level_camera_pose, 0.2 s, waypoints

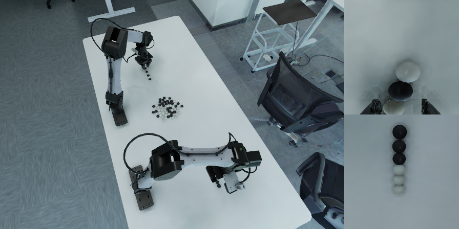R 213 871 195, -1 100 0, -93 -1 -37, 93. L -184 972 919, 1 100 1, 79 -1 62, 31. Camera 994, 0 87 49, 100 0 0
R553718299499600500407499463093 L454743480501600501579499562031

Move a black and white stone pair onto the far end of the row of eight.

R553718299499600500407499464094 L454745479500600499579500562031
